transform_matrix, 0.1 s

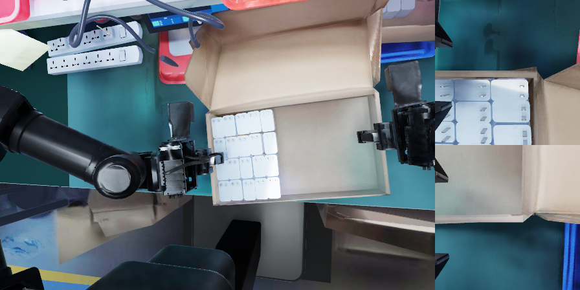R 294 -405 172, -1 0 -100, 13 -99 0, 79. L 230 7 197, 0 -1 -100, 9 -100 1, 63. Camera 300 -197 902, -5 24 -97, 0 -97 -24
right matrix: 0.991 0.134 -0.008 0.294 0.134 -0.991 -0.001 -0.405 -0.008 0.000 -1.000 0.172; gripper: 0.079
left matrix: 0.996 0.088 -0.002 0.230 0.088 -0.996 -0.006 0.007 -0.002 0.006 -1.000 0.197; gripper: 0.063

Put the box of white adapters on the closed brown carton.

right matrix: 0.991 0.135 0.002 0.297 0.135 -0.991 -0.001 -0.404 0.002 0.001 -1.000 0.192; gripper: 0.106
left matrix: 0.996 0.088 0.006 0.231 0.088 -0.996 -0.007 0.005 0.005 0.008 -1.000 0.212; gripper: 0.103
